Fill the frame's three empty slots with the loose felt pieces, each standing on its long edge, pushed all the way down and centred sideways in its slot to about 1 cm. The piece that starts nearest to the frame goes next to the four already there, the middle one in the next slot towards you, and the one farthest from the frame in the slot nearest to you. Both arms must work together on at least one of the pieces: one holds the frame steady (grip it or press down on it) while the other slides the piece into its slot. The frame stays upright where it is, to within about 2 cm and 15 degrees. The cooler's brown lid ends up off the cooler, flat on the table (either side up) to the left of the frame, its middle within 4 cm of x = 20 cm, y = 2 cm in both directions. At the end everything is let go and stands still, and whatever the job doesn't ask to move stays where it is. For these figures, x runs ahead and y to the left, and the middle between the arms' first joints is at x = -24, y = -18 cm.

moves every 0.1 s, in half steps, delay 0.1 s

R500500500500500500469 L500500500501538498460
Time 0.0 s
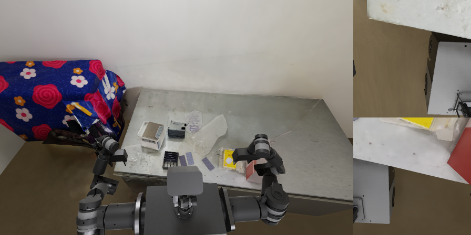C552 R606750360499600502600501507086e645724340 L401777368501600494600500508086e384745326

R497500500502500501469 L502498501501576496460
R497500500502500501488 L502498501502584494465
Re518482493 L500498503502584494479e438462495
Re520480493 L502498501501586496492e440458496
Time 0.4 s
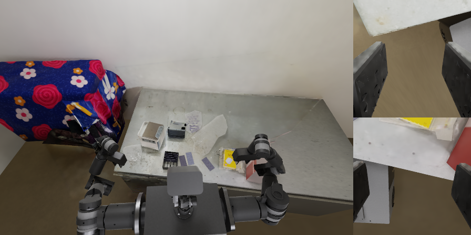C552 R606750360499600502600501507057e646723340 L400778368501600493586496450033e377742325

L500498500501584496500
L502498501502584494500
L502498501502584494500
L502498501501546496500
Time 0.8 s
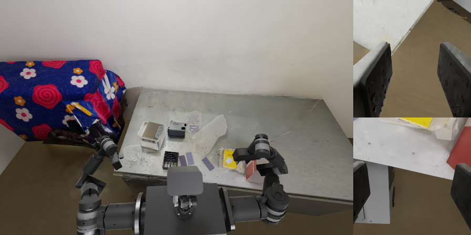C552 R606750360499600502600501507056e647722340 L400778368500600494538494408032e369736325

L502498501501510498500
L503498502
hold
hold
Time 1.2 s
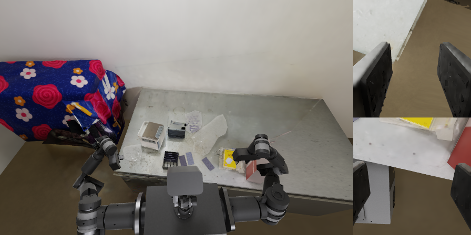C552 R606750360499600502600501507056e648722339 L400778368500600494533494406032e370736326

hold
L529508508499506494500e514504508
L603532524501520483500e547522524
L689552537503536470500e586538536
L750552533509546462500e615542541
L766536518512546461500e623534534
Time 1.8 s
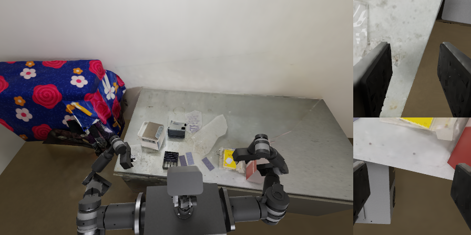C552 R606750360499600502600501507056e648722339 L434787374518598495509493401032e382740330

L733516506513540467500e612522526
L651504498509528479500e575510515
L560500498503510492500e531502506
L511498499
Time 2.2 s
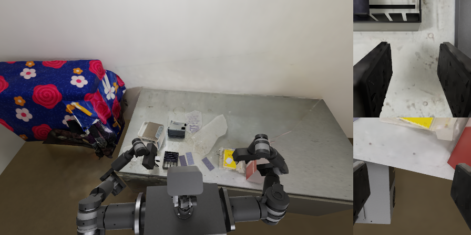C552 R606750360499600502600501507056e648722339 L468789374533594495487500401032e399744335

hold
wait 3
R499500502e499500502
R493502502499504502500e496500502
R488504503496510502500e494500505
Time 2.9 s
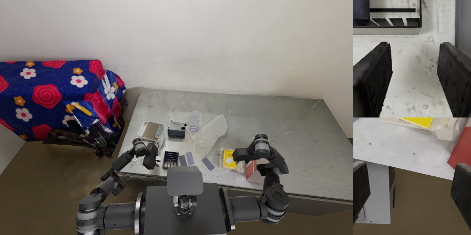C552 R605750360498600502600501506056e647721340 L468789375533594495488499401032e400744335

R482504507496514502500e490500507
R477506510496516502500e485502509
R471508511495520504500e484504511
R466510512494526505500e480504513
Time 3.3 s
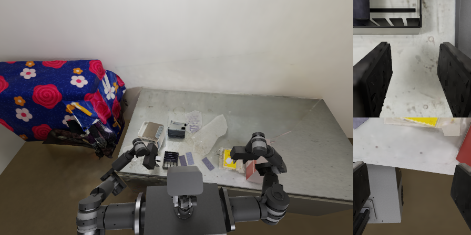C552 R601751362497600498600503493056e645722342 L468789375533594495488500401032e400744335

R461510511494528505500e477504513
R457512513492532504500e475504516
R453514515490534503500e471504518
R449516517490538503500e468504518
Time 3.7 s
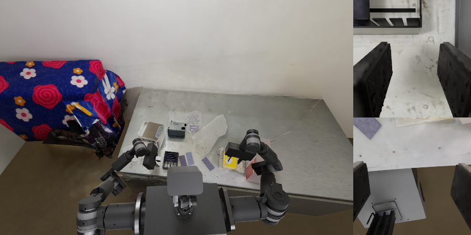C552 R592754364493600494595505469056e640722345 L468789375533594495488500401032e400744335

R447518517489540501500e467504517
R442518516489542501500e464502518
R441520515487546500500e462504516
R441522515487546497500e459504517
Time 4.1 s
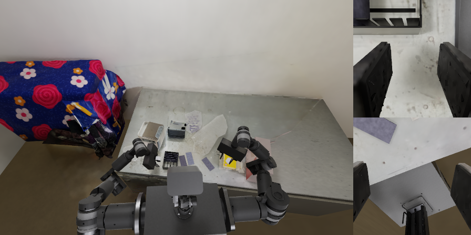C552 R580758368489599488579501439056e632723348 L468789375533594495488500401032e400744335

R438524515488548496500e457502517
R435526516488550496500e455502516
R436528514489550494500e453502515
R436528514489552491500e452502513
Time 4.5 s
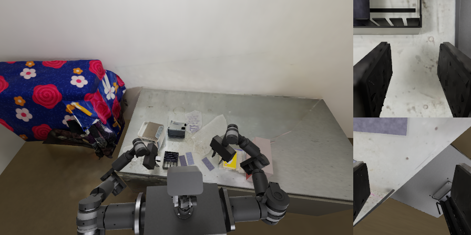C552 R567764371488598484550492414056e623724352 L468789375533594495488500401032e400744335

R436528514489552491500e450500512
R437530512490552490500e450500509
R439532511491554488500e448500508
R439532511494554488500e450500507
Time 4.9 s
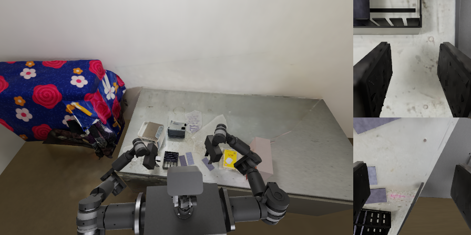C552 R554770373488598481510483402056e612724354 L468789375533594495488500401032e400744335

R440532512494552488500e449498504
R443532512497552488500e449498504
R447532510497552488500e450498502
R450530509497550488500e450496499
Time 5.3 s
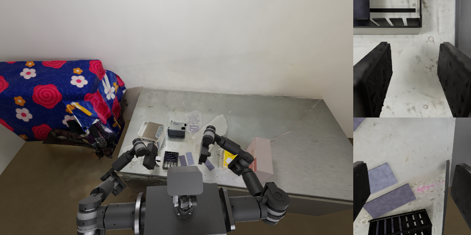C552 R542777376490598483469481407056e602723354 L468789375533594495488500401032e400744335

R451530511500550487500e451496498
R454528510503548487500e452496496
R457526510503546490500e454496495
R460524509503544490500e456496494
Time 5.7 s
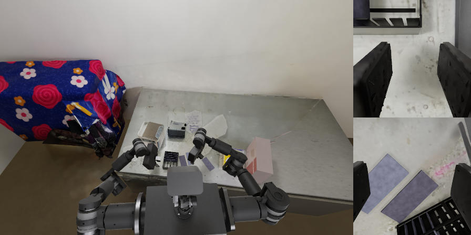C552 R532783378494599486435486425056e592722354 L468789375533594495488500401032e400744335

R463524509505542491500e458494493
R465522509506540492500e461494492
R468518508506538492500e463494492
R470516510505534494500e463494492
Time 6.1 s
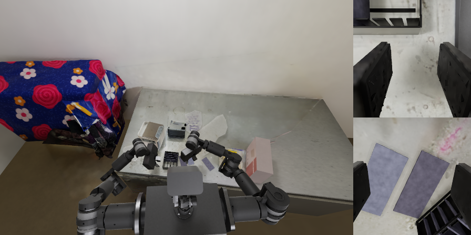C552 R525788380497600492414493449056e584722352 L468789375533594495488500401032e400744335

R474514510506530495500e467494490
R478512509506528495500e472496491
R480510507505526496500e473496492
R482508507505522496500e478496493
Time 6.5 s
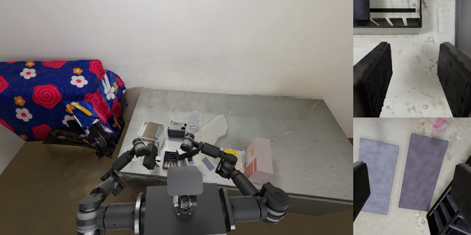C552 R520790382499600496405498469056e578721351 L468789375533594495488500401032e400744335

R485506506505518496500e482496494
R489504504504514498500e486498495
R492504504503510500500e492500497
R496502502e496500499
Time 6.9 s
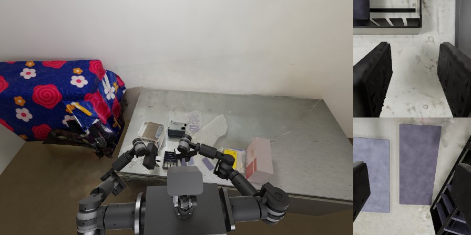C552 R518791383501600499402500479056e575720350 L468789375533594495488500401032e400744335

Re498500499
hold
hold
hold
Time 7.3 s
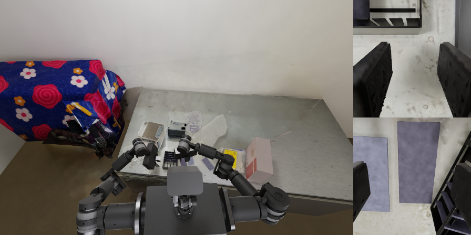C552 R517791384501600500402501480056e575722349 L468789375533594495488500401032e400744335

hold
R498532499504502501500e503518492
R492588491512502501500e511554479
R491600483513498503500e512560474
R497552488506498502500e508532486
R501512496
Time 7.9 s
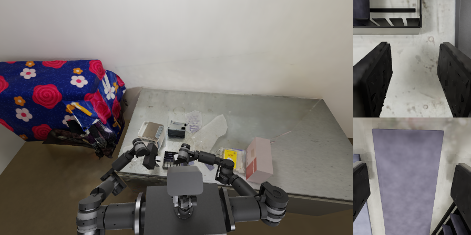C552 R515807381499600506402500480056e576729346 L468789375533594495488500401032e400744335

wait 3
R500502500
R500504500
R500504500
R500506500
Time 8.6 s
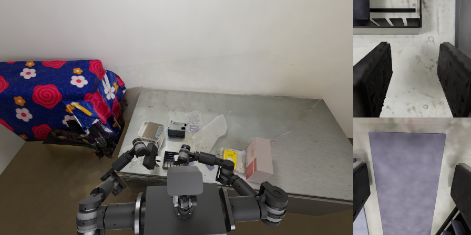C552 R515807381499600507402500480056e577729345 L468789375533594495488500401032e400744335

R500506500
R500504500
R500506500
R500506500
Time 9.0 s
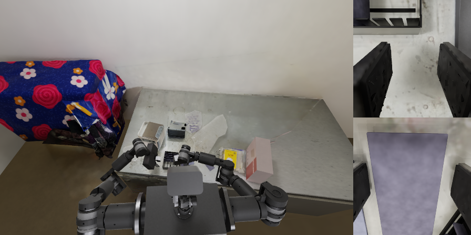C552 R516808381499600506402500480056e576730345 L468789375533594495488500401032e400744335

R500504500
hold
hold
hold
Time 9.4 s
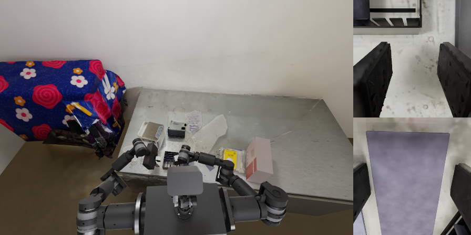C552 R515808381499600507402500479056e576730345 L468789375533594495488500401032e400744335

hold
R500502500500500500484
R500502500500500500484
R502502501501500498493
R500502500500500500494
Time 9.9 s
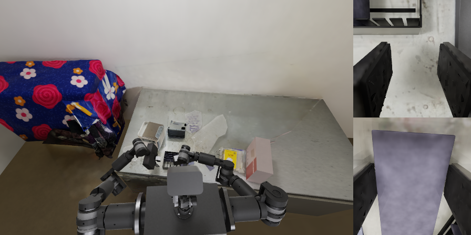C552 R515808381499600507402500479046e576730345 L468789375533594495488500401032e400744335

R500500500500500500494
R501500498500500500504
R503454500 L534468508496494499500
R502406501 L569436518490490497500
R500428503505490496500 L555448514491490495500
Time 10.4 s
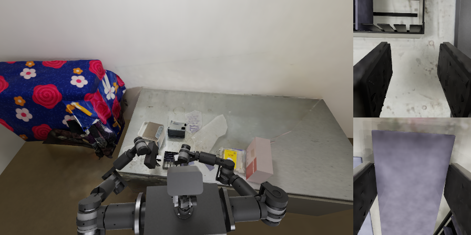C552 R516799381499600507402501479046e577728347 L475783376534594493492496400032e403742337

R499470502511480496500 L522476507491488495500
R499486502515472494500 L510490503490486497500
R500486503518466493500 L512490501488486496500
R499486502519466495500 L512490501488488496500
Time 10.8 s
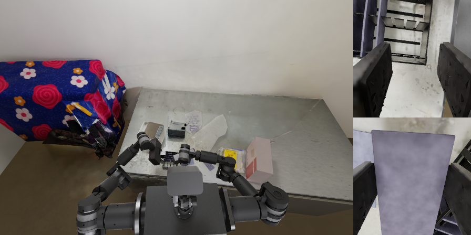C552 R515794381500599517408507461046e579726348 L478779377537592490502488401032e409738341

R499486502518466493500e511516496 L510488503490488497500
R499486502518466493500e509518495 L512488504490488497500e497484510
R496486499519466495500 L510490503490486497500e494484511
R497486500518466493500 L510488503490486497500
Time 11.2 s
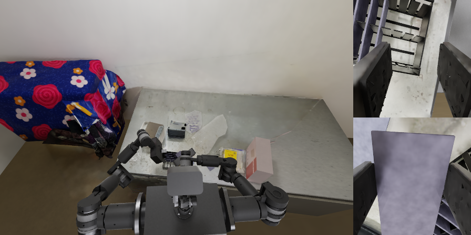C552 R515790381499595530421518441046e581728348 L481777378541590486511480403032e410736342

R499486502518466493500 L512490501488488496500
R499486502518466493500e516518495 L512490504488488496500
R497486500518466493500e516522492 L513488503490488497500
R494486498516466495500 L512488501490486497500
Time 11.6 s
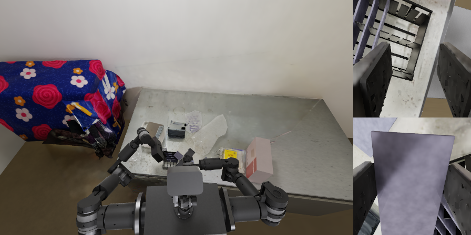C552 R514787381494591541440530426046e585729349 L483775378544588483520472406032e411734343

R497486500519466495500 L510490503488486496500e491486508
R497486500519466495500 L510490503488488496500e488484509
R496486502518466493500e523520493 L510488503490488497500
R496486502518466493500e523524490 L513488503490486497500
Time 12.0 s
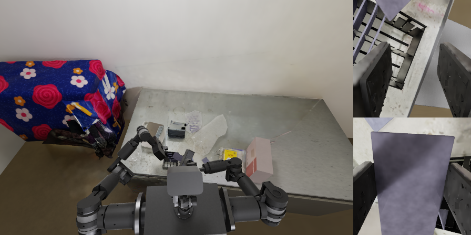C552 R513784382486585551463543418046e590731349 L485773379548586480528463411032e411732345

R496486499516468495500 L510490503490486497500
R496486499519468495500 L510490503490488497500
R494486501519466495500 L512490504488488496500e492488507
R496486502518466493500e533520490 L512488504488486496500e490488507
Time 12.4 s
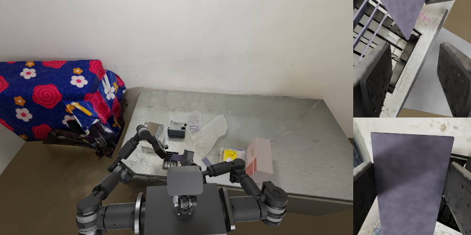C552 R512781381476579557486555418046e596733348 L489770379553582478535455418032e411731345

R496486502518466493500e534526486 L509488505490486497500
R494488498516466495500 L510490503491488495500
R494486501519466495500 L512490501490488497500
R496486502519466495500e539510492 L512490501488488496500
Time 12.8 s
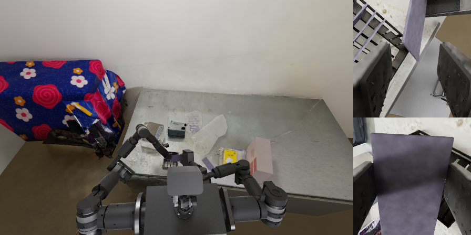C552 R511778382464572559509566425046e604735348 L490768380556580477543449426032e411730346

R496486502518466493500e538516487 L513490503488488496500e492492504
R496486499516468495500 L513490503490486497500e489492504
R494486501516468495500 L510490503490486497500
R495486504518466493500 L510490503490488497500
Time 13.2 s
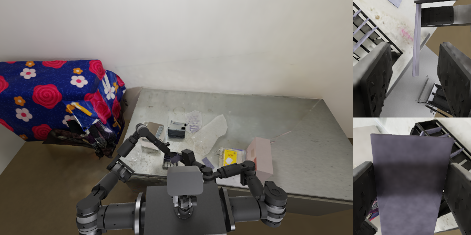C552 R509775382452567557530574439046e612736347 L493766380561576477548442435032e410729346

R495486504518466493500e540508488 L510488503490488497500
R498494503511482496500e521518483 L506492502494492498500
hold
hold
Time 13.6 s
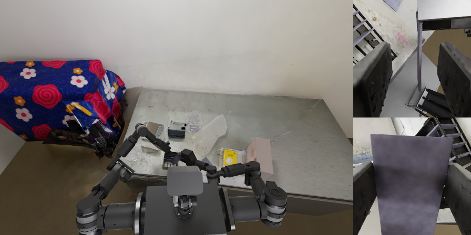C552 R509774382445564555541577451046e617735346 L494765381563574477551438441032e410729346

hold
hold
R483476519
R467452540
R475464526e475492509
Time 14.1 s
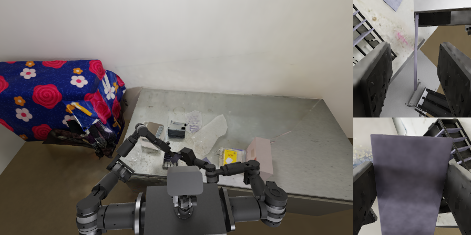C552 R506769387446564555541577451046e615734347 L494765381563574477551438441032e410729346

R492490507e492512494
hold
hold
hold
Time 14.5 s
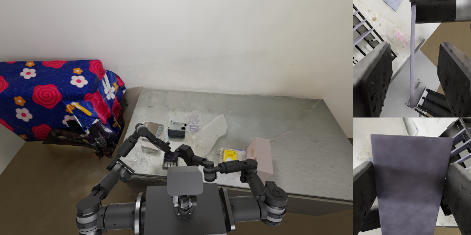C552 R505768387446564555541577451046e612733348 L494765381563574477551438441032e410729346

L500500500500500500469
L500500500500500500469
L500500500500500500490
hold
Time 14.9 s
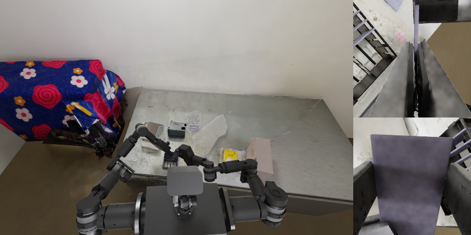C552 R505768387446564555541577451046e612733348 L494765381563574477552438441001e410729346

hold
hold
R503470467502506497514
R504440435506512492507
R497456455505506496500e454514495
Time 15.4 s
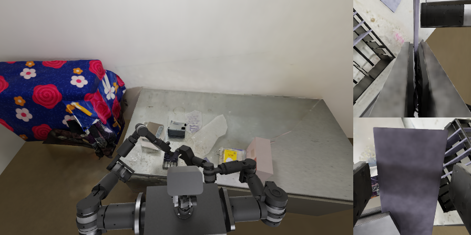C552 R506762381451564559541577450055e609733348 L494764381563574477551438441001e410729346

R497486488e484518488
hold
hold
hold
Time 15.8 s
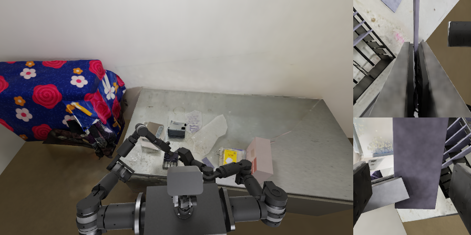C552 R505760379450563559541577451054e604735348 L494764381563574477551438441001e410729346

L497504500503504500500e500502500
L493516500513512503500e498504499
L486528499525522507500e497506498
L480540500534532511500e498508496
L473546502540542513500e501510496
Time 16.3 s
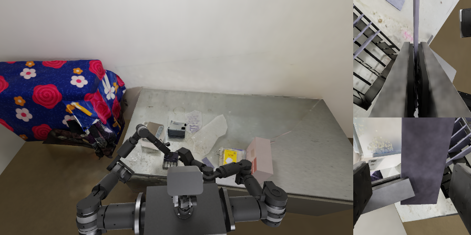C552 R505760379450563559541577451054e604735348 L492769381557580480542451424001e410730345

L470548502543548513500e499510494
L470546502543550513500e496512495
L471542505541550516500e498510493
L474534505536548515500e501508496
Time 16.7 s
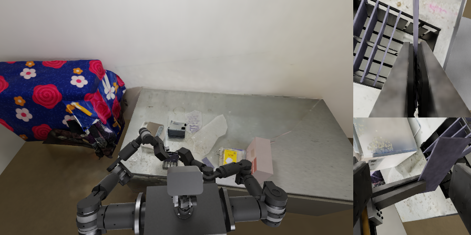C552 R505760379450563559541577451053e604735348 L486779382542590489512482402001e410732344

L479526504530542513500e499510494
L485520503523532510500e498508496
L490510503514518505500e497504498
L497504500504506501500e498502499
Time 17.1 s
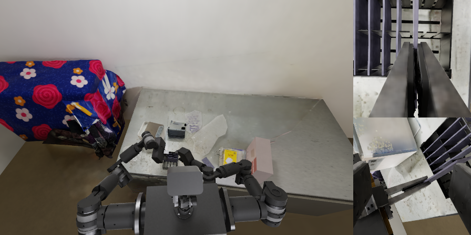C552 R505760379450563559541577451053e604735348 L482783383534594495490499401001e410734344

hold
hold
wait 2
R500526497496496495500e501506496
R497588485489484484500e508522483
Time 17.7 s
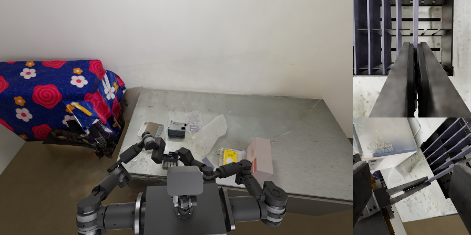C552 R505762379450564558542577451053e605736347 L482783383533594496488500401001e410734344

R495650464480472474500e513540470
R502678446475468473500e515548461
R507662442476470479500e515544461
R507608458484480488500e511528473
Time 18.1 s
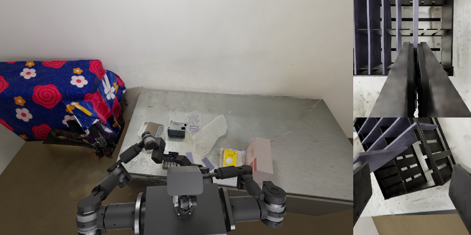C552 R505794370453580536565559453053e607742342 L482783383533594496488500401001e410734344

R505544481492494497500e506512489
R501508496
hold
hold
